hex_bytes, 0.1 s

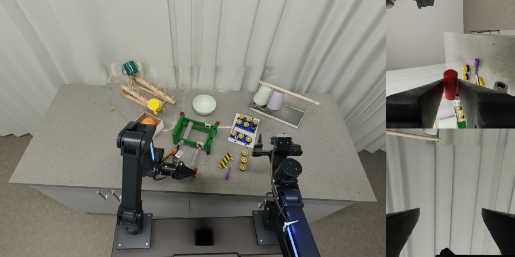R 301 705 441, 4 8 100, -100 4 3, 86. L 1 931 385, 97 22 -6, -21 97 7, 18. Camera 1059, 0 83 56, 100 0 0

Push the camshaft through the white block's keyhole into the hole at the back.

8008008008008008000007DF7FD80D800800800FFF
